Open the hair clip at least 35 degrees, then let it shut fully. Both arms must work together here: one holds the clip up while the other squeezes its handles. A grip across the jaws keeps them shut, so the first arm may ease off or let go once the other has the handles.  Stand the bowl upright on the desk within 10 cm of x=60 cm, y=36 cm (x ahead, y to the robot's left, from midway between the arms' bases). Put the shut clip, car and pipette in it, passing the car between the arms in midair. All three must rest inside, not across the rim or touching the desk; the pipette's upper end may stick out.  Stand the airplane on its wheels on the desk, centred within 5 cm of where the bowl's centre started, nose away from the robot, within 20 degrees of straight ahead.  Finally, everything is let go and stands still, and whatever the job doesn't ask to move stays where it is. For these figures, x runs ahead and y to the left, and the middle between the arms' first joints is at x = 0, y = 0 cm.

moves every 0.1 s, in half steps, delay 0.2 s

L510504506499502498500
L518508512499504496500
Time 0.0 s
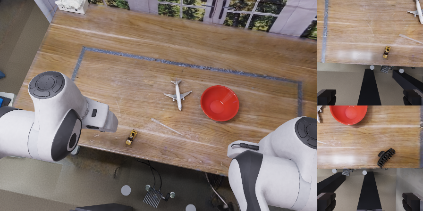C569 R572683278501600495598498481079e550594168 L445680302501600498599499485079e428594189

L542520526496508493493
L563532542493512489493
L558532539493510489500
L564538547491512490500
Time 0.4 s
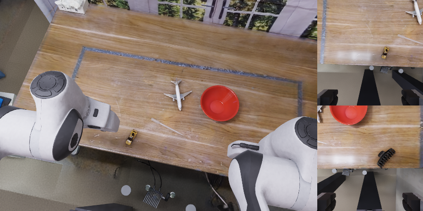C569 R572683278501600495598498481079e550594168 L448680303502600498599497484070e427594191

L567542553491514488500
L577544558490516486500
L583548563490516486496
L585550565490516486500
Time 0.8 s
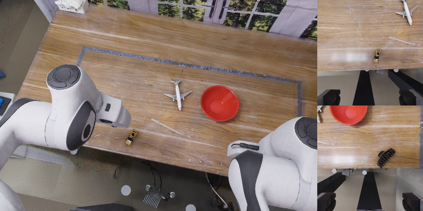C569 R572683278501600495598498481079e550594168 L456684308507600496597492478069e428590201

L586552567490516486500
L563540552491512490500
L563540552491512490500
L566540553491514488500
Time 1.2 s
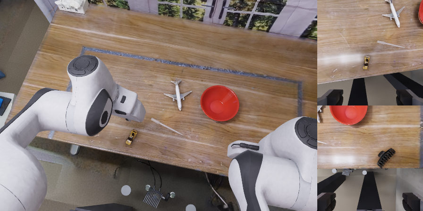C569 R572683278501600495598498481079e550594168 L468690315513599491595485471062e431588215

L577542558492516486500
L560536548493512489500
L563542550493512489496
L567544553493512487500
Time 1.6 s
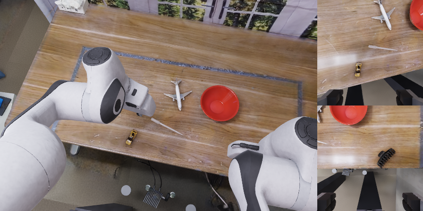C569 R572683278501600495598498481079e550594168 L476694321517598487592479466062e435588227

L577546558492514486500
L562540548495512489500
L566542549493512489500
L571544552493514489500
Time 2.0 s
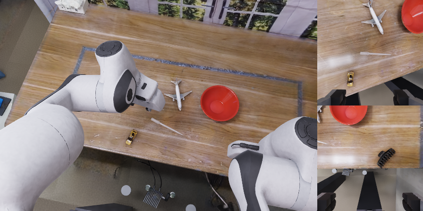C569 R572683278501600495598498481079e550594168 L485698327521596483588473461056e439589238

L581546555492516486500
L564538545493512489500
L566542547491512488496
L570542548491514488500
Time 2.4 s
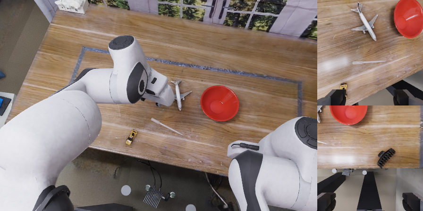C569 R572683278501600495598498481079e550594168 L494702333525595480584469456056e444592247

L580544552490516486500
L564536541491512488500
L567540543489512488500
L570542546488514487500
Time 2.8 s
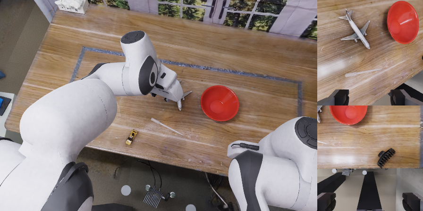C569 R572683278501600495598498481079e550594168 L502707339528593477580464452049e449597257

L578544552488516485500
L563536544491512488500
L566540547491512488496
L570540548490514486500
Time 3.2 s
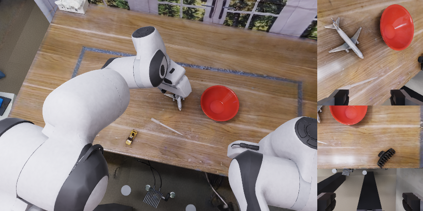C569 R572683278501600495598498481079e550594168 L511711344531591472575459448049e453602265

L580542554488516485500
L563536544490512486505
L566540547488512487500
L568542548488514485500
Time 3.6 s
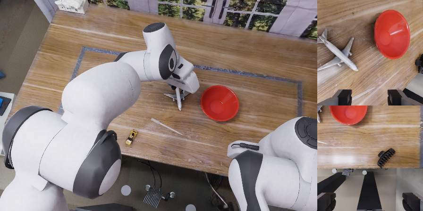C569 R572683278501600495598498481079e550594168 L520715350533589468570454445042e457610273

L578544554487516483500
L562536546490512486500
L562538548490512486496
L559536545490512486500
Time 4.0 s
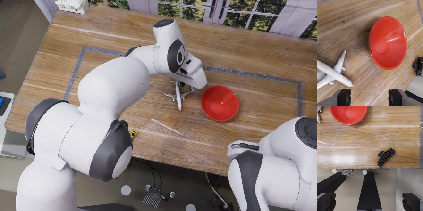C569 R572683278501600495598498481079e550594168 L529720355535586463564449442044e461619281

L559534545490512486500
L554532542493510487505
L540528533493508489505
L532526529494508491500
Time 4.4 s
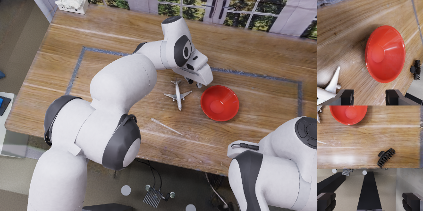C569 R572683278501600495598498481079e550594168 L537724360537583458558444441037e464629287

L527522524494508493500
L526518522494508493500
L524518521497506495500
L523518519497506495500
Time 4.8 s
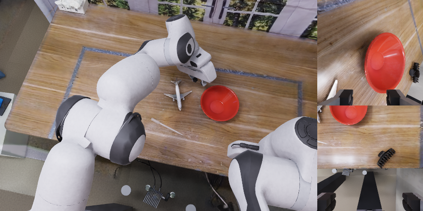C569 R572683278501600495598498481079e550594168 L541726363539581456555441440039e466637290

L521518517497506495500
L521518515497506497500
L518516512497506497500
L513516509498506499500
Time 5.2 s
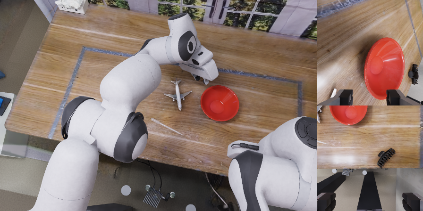C569 R572683278501600495598498481079e550594168 L544727365540580455552439440039e467643292

L508514506
L505512503
L504510501
L502508499
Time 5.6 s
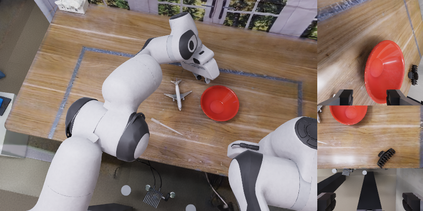C569 R572683278501600495598498481079e550594168 L545728366540579454551439440039e467647293

L502508501
L502506501
L501504502
hold
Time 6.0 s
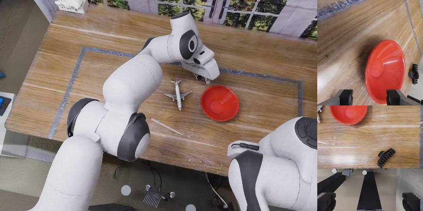C569 R572683278501600495598498481079e550594168 L546729366539579453550438439039e468648293

hold
hold
hold
hold
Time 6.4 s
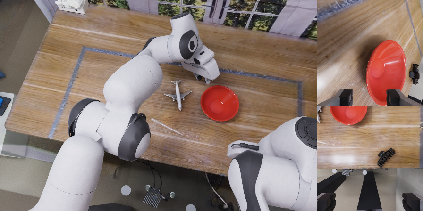C569 R572683278501600495598498481079e550594168 L546729367539579453550438439039e468650294

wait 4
L502506493
L508516490
L516536481
L524558473
L532574465
L538584463
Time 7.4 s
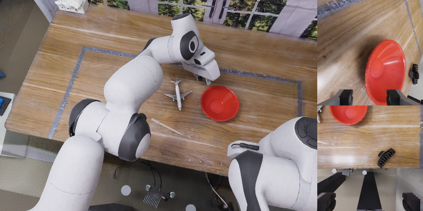C569 R572683278501600495598498481079e550594168 L547731366539578452550438440039e468651293

L535572466
L528558474
L517534487
L508518498
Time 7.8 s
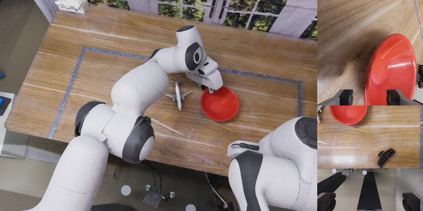C569 R572683278501600495598498481079e550594168 L551741360538578451550437440039e471654293

L503508503504496499494
L501506504504496499494
L501506504504496499489
L501506504504496499489
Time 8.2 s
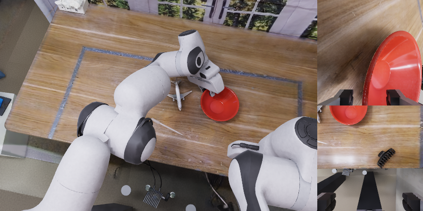C569 R572683278501600495598498481079e550594168 L553743358538578451550437440033e472655293

L500506500502498499489
L499504498502498499490
L499500498500500500494
L499498498499500498492
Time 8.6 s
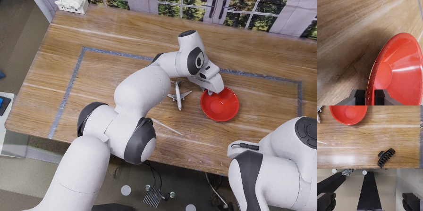C569 R572683278501600495598498481079e550594168 L553744359539579452551438440012e472655293

L499496498499500498495
L499496498499500498495
L499496498500500500495
L499492498500502500504
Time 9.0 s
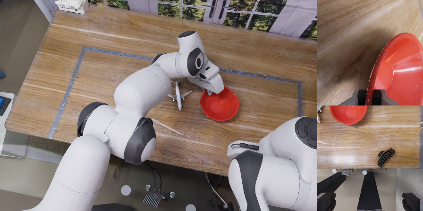C569 R572683278501600495598498481079e550594168 L553745359539579452551438440005e472655293

L498486499
L498468501
L498448501
L498424501
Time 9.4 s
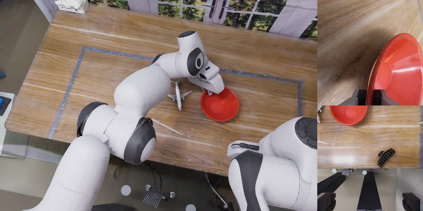C569 R572683278501600495598498481079e550594168 L553744359540579452551438440005e472654293

L498406499
L495402495
L492404494
L490432492
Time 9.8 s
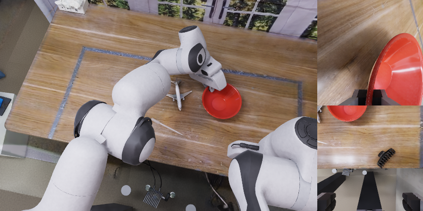C569 R572683278501600495598498481079e550594168 L554736360540579454550439439005e471649292

L490460492494500502500
L490482492494498502500
L490494492494498502500
L492496494494498502500
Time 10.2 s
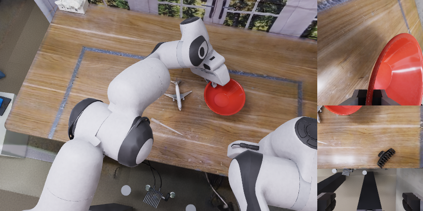C569 R572683278501600495598498481079e550594168 L554726360540580454550439438005e470643290

L495492497
L498490499
L498490499
L499492498
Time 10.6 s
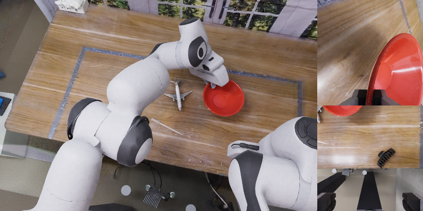C569 R572683278501600495598498481079e550594168 L553727359540579454551439439005e470643290

L500496500
hold
hold
hold
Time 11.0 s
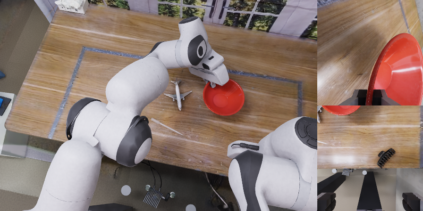C569 R572683278501600495598498481079e550594168 L553725359540579453551438440005e469642290

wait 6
R491506504 L490504503
R481510507 L479504506
R459522517498504501495 L449504509
R437534527497506503495 L424506509
R437538527497506503500 L425502507
R431546530494506502500 L414498504
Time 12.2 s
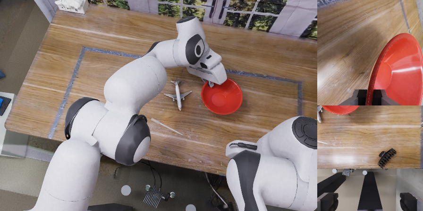C569 R569683279501600495598498481072e550594169 L550726360540578453552438441005e468642291

R428548533492508502500 L409492501
R421552537492510502500 L403492500
R436540533495508503500 L422490495502506501500
R433540538495508503496 L417492497502506501500
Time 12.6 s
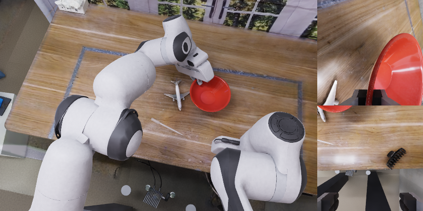C569 R560688282500600494598499479072e551592174 L538727363541578452552437442005e463639292

R430542539495510503500 L412494496503506503500
R420546543493510504500 L401496499505506503500
R433540536493508504505 L417496497505506503500
R432542539493508504500 L411496498503506503500
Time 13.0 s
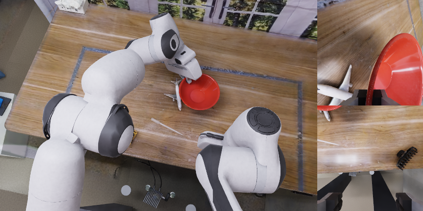C569 R551693285499600492597499476065e551590182 L527727365542577452551436442005e458636292

R428544541493508504500 L407496499503506503500
R418548544493510504500 L399496500503506503500
R431540537494508502500 L415496499505506505500
R429544537492508502496 L411496498505506505500
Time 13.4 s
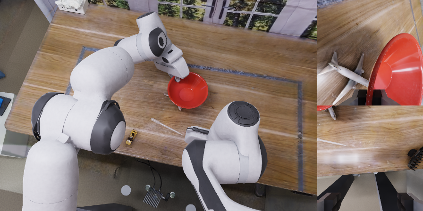C569 R542698289498600490596500473066e551588191 L516727366542577452551436443005e453633293

R425546538493510504500 L409496499503506505500
R416550543493510504500 L399496500503506505500
R431542537495508503506 L417496499503506503500
R427544538493508504500 L413496500503506503500
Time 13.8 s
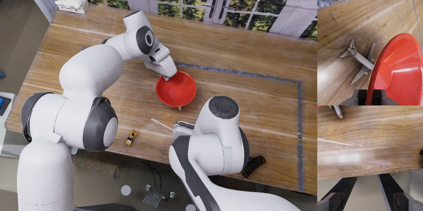C569 R533703293497599488596499471059e551588200 L504728368542577452552436443005e449631293

R425546538493510504500 L409496499503506503500
R416550543493510504500 L399496501503508505500
R430544535495508503500 L417494499503506505500
R427546538495508503496 L413494500503506503500
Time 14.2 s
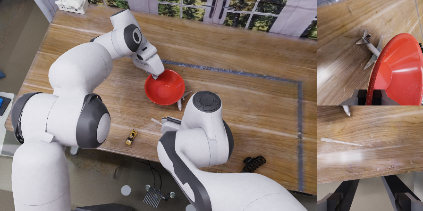C569 R523707297496599486595500468061e550588210 L493728370542577452552436443005e444630293

R425548538495510503500 L411494500503506503500
R418552542494510502500 L401496501503508503500
R433544536494508502506 L417496499503506503500
R429548537494506502500 L414496502503506503500
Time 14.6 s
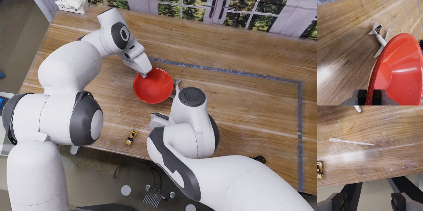C569 R514712301494599485594501465054e549590220 L481729371542577452552436443005e440630293

R428550540494506502500 L412496502503506503500
R418552544494508502500 L402496505503508505500
R433546536496506499500 L420494504503508505500
R429548537496508499496 L417494507503506503500
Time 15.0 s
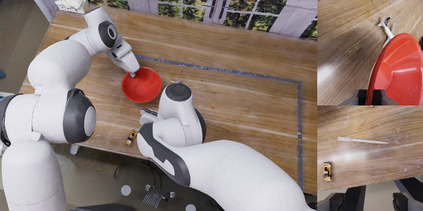C569 R504717305492598483593501463056e547593229 L469729373542577452552436443005e436630294

R426550540496508501500 L414494510503506503500
R417554544494508502500 L403496515503508503500
R433546538496506501506 L419496513503508503500
R430550539496506501500 L415502516503506503500
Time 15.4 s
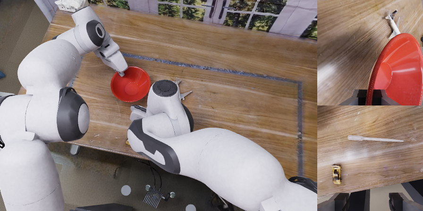C569 R495722309491598481592501460049e545598238 L458729373542577453552436443005e432630294

R428550540496508499500 L414510518503506503500
R422552543496508499500 L410516519501508504500
R422552543496508499500 L408532520501508504500
R428552541496506499500 L416544520501508504500
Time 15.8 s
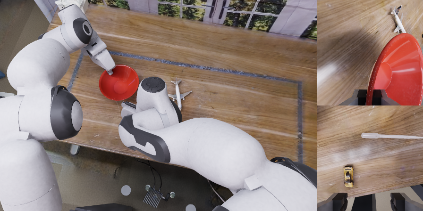C569 R485727313489597479591501458051e542603246 L446728375542578453552437443005e428631294

R443546535496506499500 L430546518501506504500
R464534528496504499500 L450550515501508504500
R480524520 L466548513501508504500
R491514515 L476544512501508504500
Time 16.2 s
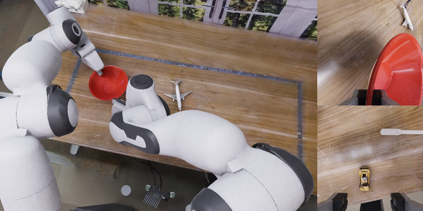C569 R476732316487597478589502455051e538609253 L435733376542578453552437443005e424635296

R494508510 L480538511501508504500
R496506507 L480532511503508503500
R495508505 L480522511503508503500
R497508505 L480520511503506505500
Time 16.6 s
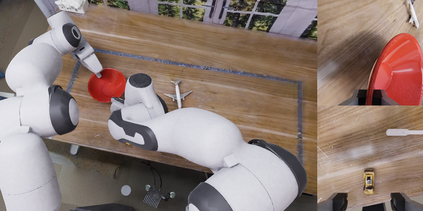C569 R474734318486596478589502455051e538612255 L433739376542577452552436443005e423640298

R497508503 L482520511503506505500
R499506502 L482522511503506505500
L482526511503506505500
L482524511503506505500
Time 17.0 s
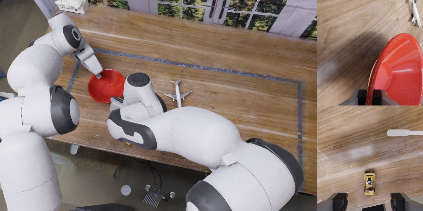C569 R474734318487597477589501454051e537612256 L433741376543577452552436443005e422642298

L482518511505506505500
R501496498 L482514511505506505500
R501496498 L484510510505506505500
R501496498 L484508510505506505500
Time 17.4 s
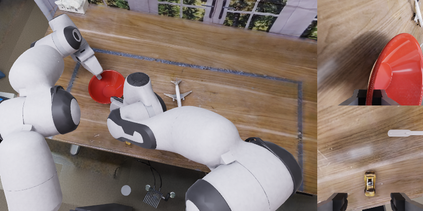C569 R474735319488596477589500454051e537613256 L432743376543576452551435444005e422643299

R501496498 L484508510505506505500
R501496498 L488508509505506505500
R501496498 L491508506503504503500
R501496498 L497506505
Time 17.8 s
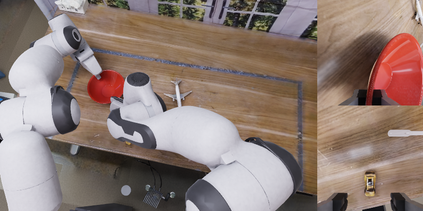C569 R474735319488596477589500454051e537613256 L431743377542577452551436442005e422644299

R501496498 L501504502
R501496498
R501496498
hold
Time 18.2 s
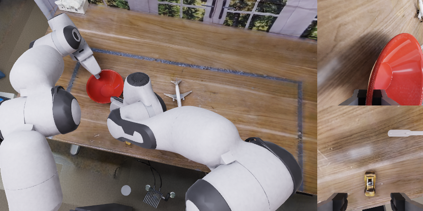C569 R474735319488596477589500454051e537613256 L430744378540578453551438441005e422644299

hold
hold
hold
hold
